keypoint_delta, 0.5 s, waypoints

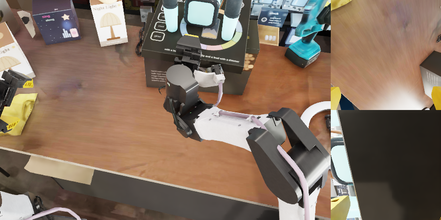R 68 573 556, 24 -1 97, -2 100 2, 80. L -384 640 432, 31 82 48, 42 -58 70, 94. Camera 814, 0 84 54, 100 0 0

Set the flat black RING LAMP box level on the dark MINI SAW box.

R493505471502501501503501499 L500500500502497503498503497
